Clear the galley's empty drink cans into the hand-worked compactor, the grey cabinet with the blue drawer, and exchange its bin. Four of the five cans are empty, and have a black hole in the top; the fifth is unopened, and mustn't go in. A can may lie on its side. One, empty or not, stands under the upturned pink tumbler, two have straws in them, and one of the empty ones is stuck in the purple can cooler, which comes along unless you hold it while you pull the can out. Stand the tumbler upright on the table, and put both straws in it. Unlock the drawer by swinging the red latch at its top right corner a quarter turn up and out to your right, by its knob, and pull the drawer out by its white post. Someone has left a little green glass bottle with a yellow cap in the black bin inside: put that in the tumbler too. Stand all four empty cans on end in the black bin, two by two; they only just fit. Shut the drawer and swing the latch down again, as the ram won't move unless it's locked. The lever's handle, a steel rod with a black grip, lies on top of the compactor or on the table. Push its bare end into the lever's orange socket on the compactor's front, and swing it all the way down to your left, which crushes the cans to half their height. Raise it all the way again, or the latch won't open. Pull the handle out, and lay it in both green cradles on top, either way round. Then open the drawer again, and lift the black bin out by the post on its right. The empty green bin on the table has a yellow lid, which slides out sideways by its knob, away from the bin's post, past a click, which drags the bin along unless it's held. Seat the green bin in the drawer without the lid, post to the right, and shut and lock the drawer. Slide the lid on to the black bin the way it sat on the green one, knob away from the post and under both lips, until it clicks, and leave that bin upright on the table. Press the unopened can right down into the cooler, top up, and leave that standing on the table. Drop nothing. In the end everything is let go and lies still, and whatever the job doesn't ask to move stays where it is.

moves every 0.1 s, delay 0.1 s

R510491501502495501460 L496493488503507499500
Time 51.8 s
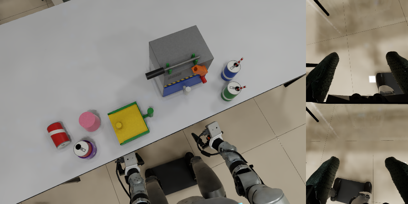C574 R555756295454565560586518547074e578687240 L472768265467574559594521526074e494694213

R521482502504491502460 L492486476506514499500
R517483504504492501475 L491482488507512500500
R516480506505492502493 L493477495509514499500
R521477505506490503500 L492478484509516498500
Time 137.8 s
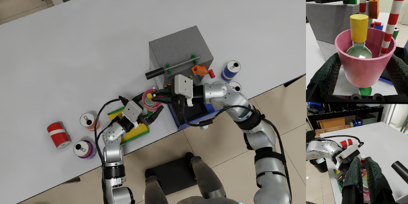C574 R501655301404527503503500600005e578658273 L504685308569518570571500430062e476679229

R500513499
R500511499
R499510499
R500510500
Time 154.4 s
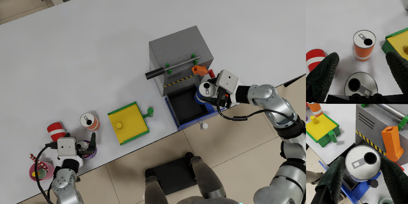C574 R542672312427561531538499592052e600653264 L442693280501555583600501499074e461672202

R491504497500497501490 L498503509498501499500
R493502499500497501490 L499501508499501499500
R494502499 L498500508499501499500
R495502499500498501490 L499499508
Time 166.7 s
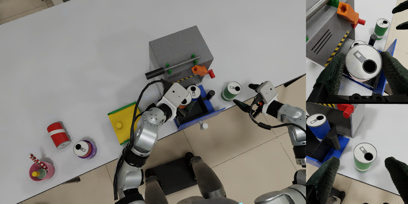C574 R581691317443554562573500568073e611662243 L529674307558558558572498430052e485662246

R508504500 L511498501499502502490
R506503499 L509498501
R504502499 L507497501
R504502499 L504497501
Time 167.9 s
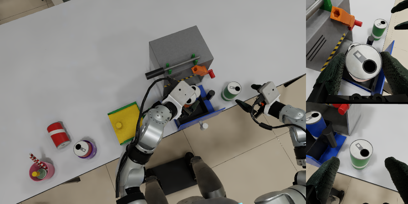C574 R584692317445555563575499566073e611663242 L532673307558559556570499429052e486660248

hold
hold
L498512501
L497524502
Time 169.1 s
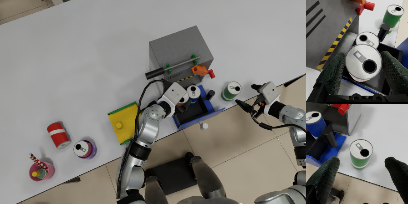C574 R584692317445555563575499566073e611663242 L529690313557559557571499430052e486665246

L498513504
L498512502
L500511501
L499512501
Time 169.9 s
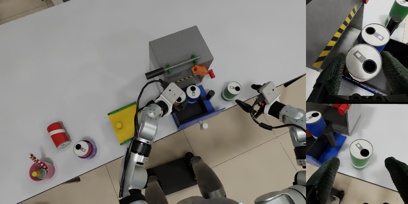C574 R584692317445555563575499566073e611663242 L527697315558559557571499429052e488667246

L500506499
L500504499
L501503499
L501503499
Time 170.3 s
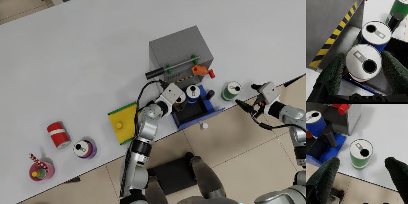C574 R584692317445555563575499566073e611663242 L527698315558559557571498429052e488667246

L501503499
L501502499
hold
hold
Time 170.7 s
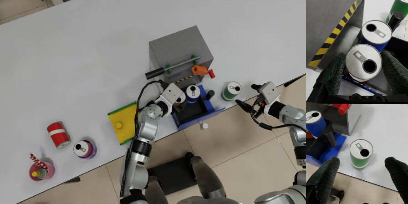C574 R584692317445555563575499566073e611663242 L527698315558559557571499429052e488667246

L500501499500501500514
L500501499500501500508
L501501499499501499506
hold
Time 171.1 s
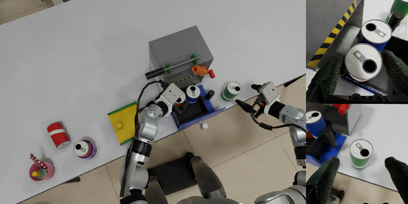C574 R584692317445555563575499566073e611663242 L527699315558559556570499429060e488667246

hold
L501498501
R494506507 L500498501
R489510512 L500498501
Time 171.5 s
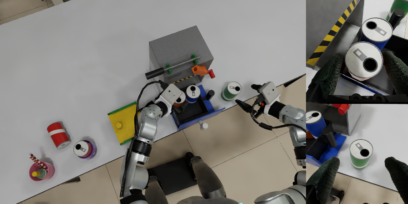C574 R583692317445554563575499566073e611663243 L527699315558559556570498429060e488667246

R488514513 L501498500
R494512507
R495509506
R494507507
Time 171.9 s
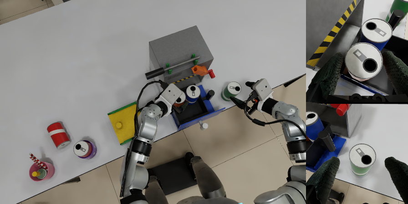C574 R580695321445555563575500566073e608665246 L527699315558559556570498429060e488667246

R493507508
R494507506
R494507506499500501500
R494506506
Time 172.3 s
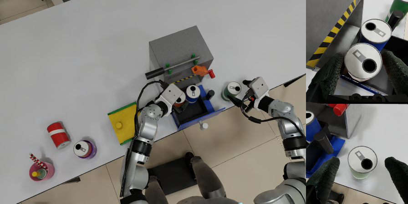C574 R578697323445555563575500566073e606666249 L528699315558559556570498429060e488667246

R494506506
R495505504
R496503502
R496501501
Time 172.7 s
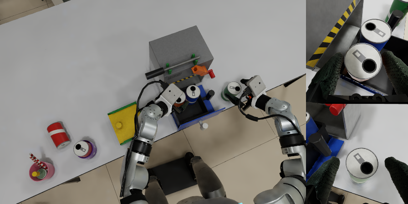C574 R577699325445555563576501565073e605667250 L528699315558559556570498429060e488667246

R496500501
R496499501
R498500500
hold
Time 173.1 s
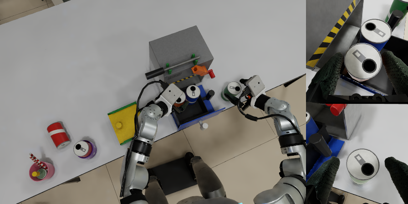C574 R577699325445555563575501566073e605667251 L528699315558559556570498429060e488667246

hold
hold
hold
R499500500500500500460
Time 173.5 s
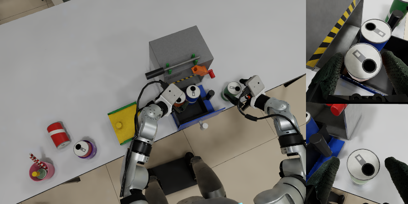C574 R577699325445555563575501566073e605667251 L528699315558559556570498429060e488667246

R500500500500500500460
R500500500500500500460
R500499500500500500460
R500500500501500500460
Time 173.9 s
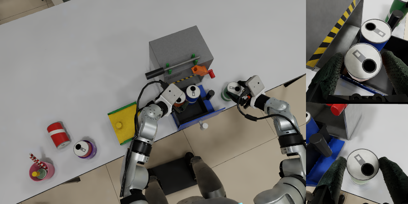C574 R577699325444555563575501566051e605667251 L528699315558559556570498429060e488667246

R500500500500500500460
hold
hold
hold
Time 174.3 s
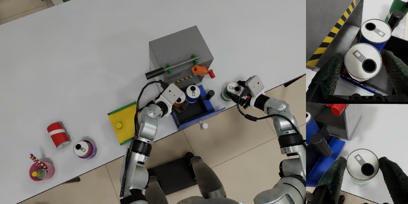C574 R576699325444554563575501566051e605667251 L528699315558559556570498429060e488667245

hold
R501492500 L492488493500500500514
R501485500 L485477486501500501514
R499480500 L484471481500500500508
R498477496502499501490 L483479478500498498500
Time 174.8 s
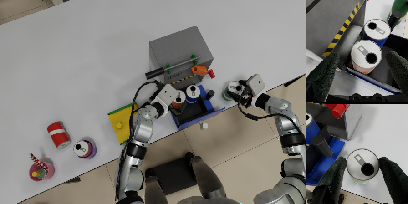C574 R577696325445555562575500566051e605665250 L523694313557559557571500429073e483667243

R498476491503498501490 L476486477501495498500
R498477490503497501490 L476490479501494498500
R497476487504496501490 L476491480502493498500
R497475484505495501490 L472493480503492497500
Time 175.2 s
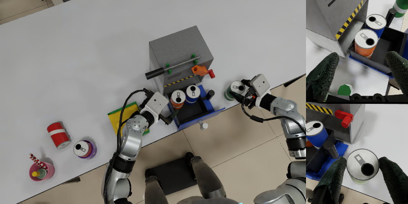C574 R576690322443554562573498568051e608663248 L514690305554559560575500433074e475670237

R496474483506495501490 L468495479503491497500
R495472483506495501490 L468493480504491498500
R495471483506495501490 L467494480504491498500
R495472483506495501490 L467495480503491498500
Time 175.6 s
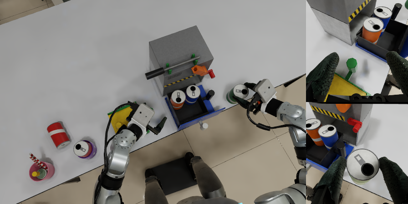C574 R576682315440552561569494572051e612660243 L503689297548556568581501442074e468673226

R493472484506495501490 L466495480503491498500
R491472484505495501490 L466496480504491498500
R491473485505496501490 L465496481504491498500
R488476487503498501490 L466495481504491498500
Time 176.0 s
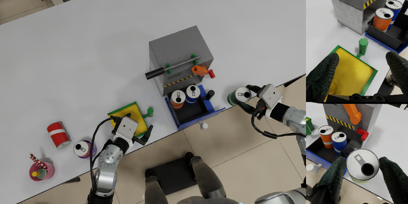C574 R573673309436548560564490576051e614658239 L491689290541554574587501451074e464675215

R484477489502499501490 L464496481504491498500
R483480491 L465497481504491498500
R479485494 L464497482505491499500
R477490496498501501490 L463497481505490499500
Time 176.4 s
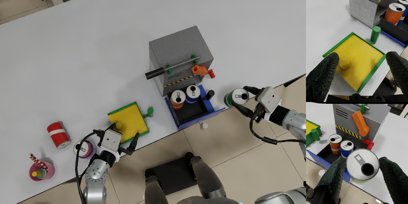C574 R567665306435546560562487577051e614656241 L479690282534551579592500461074e463675203

R475495497496501500490 L462497481504490500500
R475503497494501500490 L460498481504490500500
R474509498493501500490 L458500480504490500500
R474511499492500500490 L458501480503490500500
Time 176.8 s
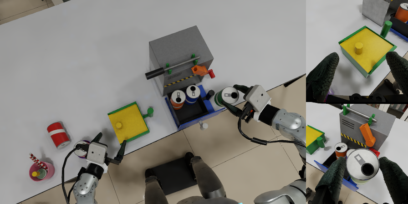C574 R557662305435546560563488577051e612656248 L468690275527547584596499470074e464674193

R474514499492500501490 L458501480503490501500
R474516500491501501490 L459502479503489500500
R476517501491501501490 L461504479502490500500
R484513500493500500490 L472502485501493501500
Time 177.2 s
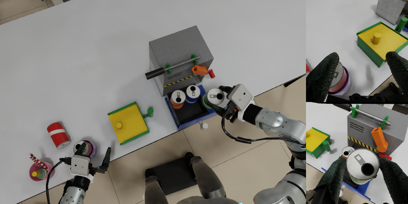C574 R547664305434549557562492578051e607657255 L455691269517543589598499481074e466674187

R489513500494501500490 L476503487500494501500
R489509501495501500490 L479504487500494500500
R487507501496500501490 L478505486500494500500
R490507501496500501490 L481505487500495500500
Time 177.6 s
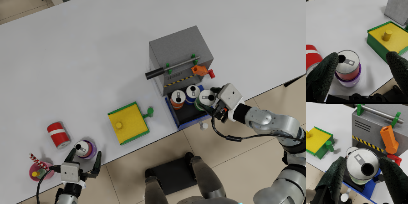C574 R542667305435553554562496578051e603657259 L448691265512541590599499487074e467675185

R492506501496501501490 L484504489499496500500
R492504502497501501490 L486504490499496500500
R493504501 L488504490498496500500
R494504501 L488504490499497501500
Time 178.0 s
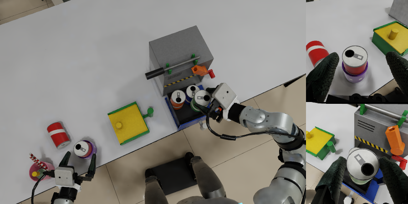C574 R539669305435554553562498578051e601658261 L444691263509540591600499491074e467675184

R493503501498500502490 L488505490499497500500
R493502501 L488504491499497500500
R495501502 L492504492498497500500
R498499502 L494504494
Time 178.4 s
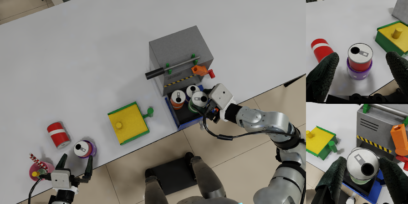C574 R537670305434555552561499579051e600659262 L441692262507539592600499493074e467675184

R499498502 L496503494
R499498502 L497503495
R499498502 L497503495
R499499502 L497503495
L497502496
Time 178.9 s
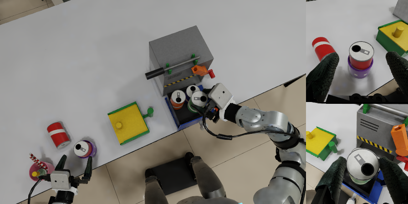C574 R537670305434555552562500579051e600659262 L441692261506540591600499494074e467675184

L498501498
L499501499
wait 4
R500511500499500499490
R500522500
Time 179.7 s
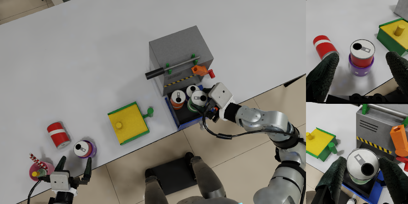C574 R537670306434554552562500578051e599660262 L440693260505541591600499494074e467674183

R501530500498500498490
R501531500
R504528501
R507527501
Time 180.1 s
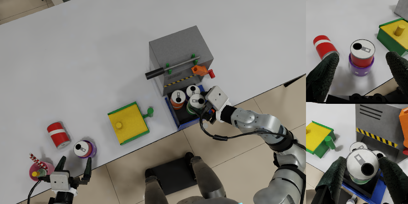C574 R538680306435556551563501578051e600663259 L440693260505541591600499495074e467674183

R506517501
R506514501
R506514501
R507516501
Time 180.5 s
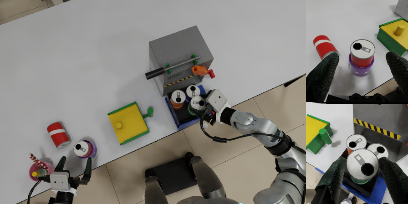C574 R540687306435556551563501578051e602666255 L440693260505541591600499495074e467674183

R505511500
R504509499
R503509499
R504510499
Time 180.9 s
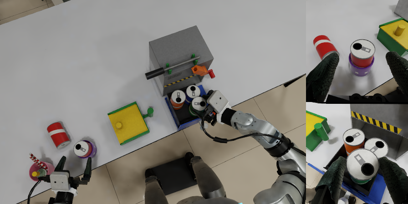C574 R541690307435556552563501578051e603666253 L440693260505541591600499495074e467674183

R503510499
R503510498
R503510498
R502507498
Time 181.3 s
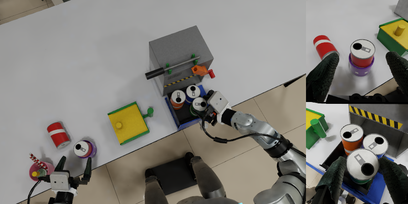C574 R542693307435556552563501578051e603667252 L440693260505541591600499495074e467674183

R501504498
R500503498
R501502498
R501502498
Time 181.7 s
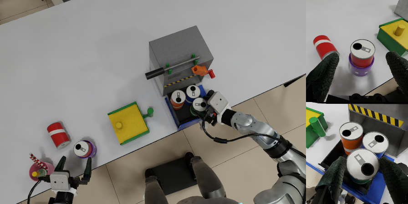C574 R543694307435556552563501578051e603667252 L440693260505541591600499495074e467674183

R500501498
hold
hold
hold
hold
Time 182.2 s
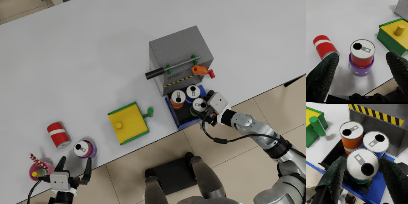C574 R543694307435556552563501578051e603667252 L440693260505541591600499495074e467674183

hold
R501501499500499500514
R501501500500500499506
hold
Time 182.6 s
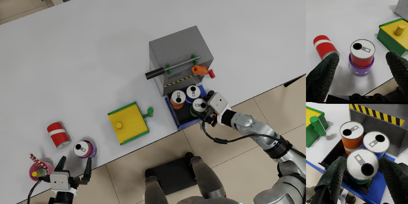C574 R543694307435556551562501578056e603667252 L440693260505541591600499495074e467674183

hold
hold
hold
hold
hold
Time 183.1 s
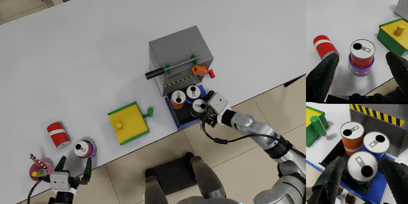C574 R543694307435556551562500578057e603667252 L440693260505541591600499495074e467674183

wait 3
L500504508
L501507515
L502509517
L502508510
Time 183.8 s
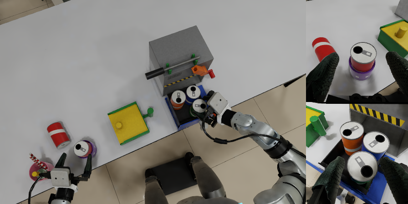C574 R543694307435556551562500578057e603667252 L440694264505540591600499494074e467675185

L502508508
L502506509
L502505510
L502505509
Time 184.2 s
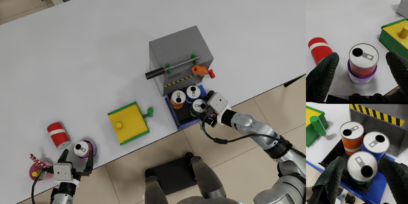C574 R543694307435556551562500578057e603667252 L440696267505541591600499495074e466676188

L502505509
L502504509
L502504508
L502502506
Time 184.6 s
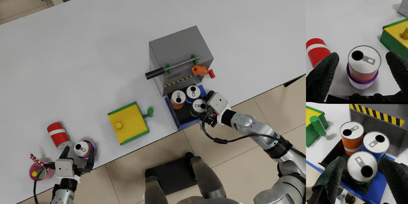C574 R543694307435556551562500578057e603667252 L441698269505541591600499495074e466677190

L502501504
L502499503
L501499502
L501499502
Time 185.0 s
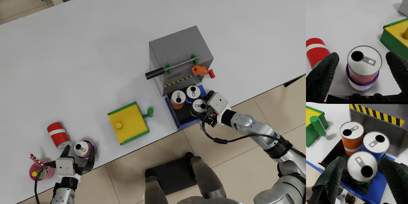C574 R543694307435556551562500578057e603667252 L441698270505542591600499495074e466677191

L501499502
L501499501
hold
hold
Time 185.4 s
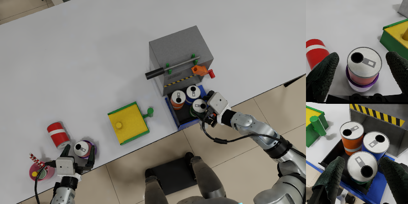C574 R543694307435556551562500578057e603667252 L441698270505541591600499495074e466677191

L501500500500500500460
L500500500500500500460
L500500500500500501460
L500500500500500500460
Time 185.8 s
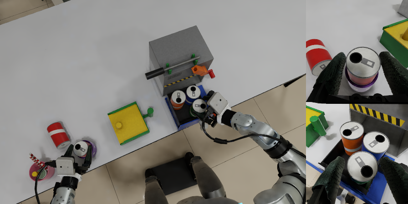C574 R543694307435556551562500578057e603667252 L441698270505541591600499495052e466677191

L500500500500500500460
L500500500500500500460
hold
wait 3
R510486492500500500513 L501486500
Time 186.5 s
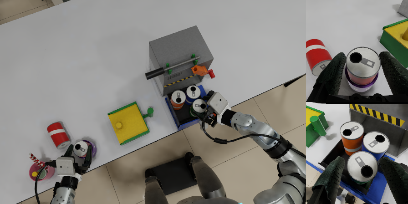C574 R543694307435556551562500578057e604667251 L441698270505541591600499495052e466677191

R520473484500500500513 L502472500500501500490
R514469480500496502507 L514465502501508500490
R501470484502492504500 L525467504501514500490
R486475491504488506500 L533471504501518499490
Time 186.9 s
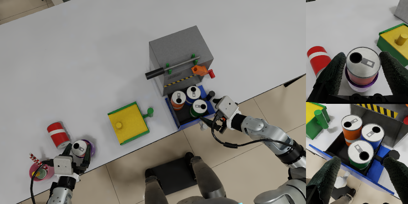C574 R549690301436560549561501579069e608663248 L443690271509542590599500490052e464674191

R480483492503485506500 L535472504501519499490
R483489496503489504500 L525481503501513499490
R485492497503489503500 L526484503501513499490
R482492495504487504500 L531483504501515499490
